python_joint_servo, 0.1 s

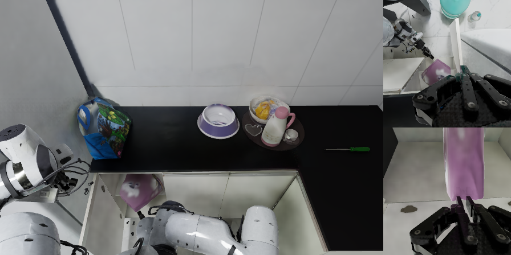R joints 66 94 -3 -87 -141 94 90, 414 242 55, 89 45 -6, -5 -3 -100, 14. L joints 12 -39 17 -146 11 109 31, 303 407 635, 1 1 -100, 20 98 1, 0. Camera -137 21 1389, 66 -12 -74, -18 -98 0
right.servo_j([1.144, 1.641, -0.047, -1.516, -2.460, 1.639, 1.579])
right.gripper.move(0.014)
left.servo_j([0.206, -0.678, 0.302, -2.543, 0.193, 1.896, 0.544])
left.gripper.move(0.000)

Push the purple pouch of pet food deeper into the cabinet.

right.servo_j([1.137, 1.654, -0.041, -1.443, -2.461, 1.677, 1.531])
right.gripper.move(0.000)
left.servo_j([0.218, -0.663, 0.305, -2.577, 0.215, 1.948, 0.518])
